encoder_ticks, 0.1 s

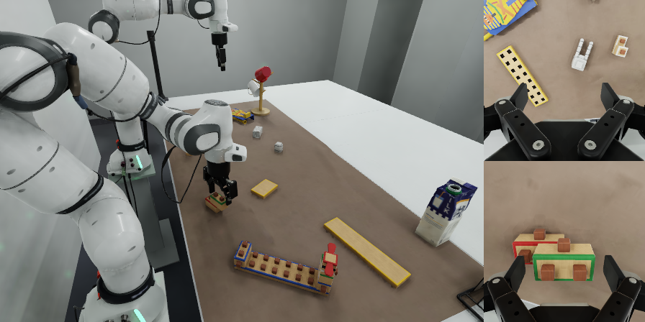R joints 16 -24 17 -160 10 135 0, 301 -217 59, -2 0 -100, 42 -91 -1, 86. L joints 8 -15 -11 -106 -2 94 7, 487 397 354, 3 1 -100, -11 -99 -1, 87. Camera 146 -903 647, 28 80 -53, 95 -33 0
2227,1771,2236,225,2162,3588,2045,86,2138,1881,1920,839,2020,3121,2126,87

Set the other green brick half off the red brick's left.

2228,1770,2242,210,2157,3605,2052,87,2138,1881,1920,839,2020,3121,2126,88
